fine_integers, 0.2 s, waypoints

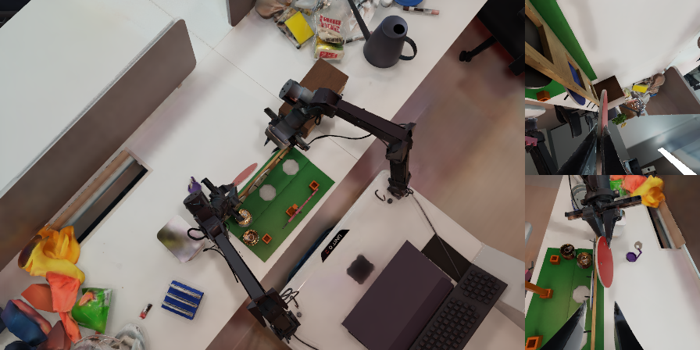R 388 -64 271, 13 78 -61, 99 -4 15, 28. L 409 90 189, 21 -75 -63, 91 -8 40, 4. Camera 152 249 1498, 16 -18 -97, -76 -65 0
38752,-6366,27088,-17025,-17476,-9791,2773,40921,8955,18853,18104,13878,-4052,392

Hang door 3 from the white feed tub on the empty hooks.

38491,-6267,27253,-16927,-17418,-9738,2872,40583,6127,19097,17975,14797,-5025,0
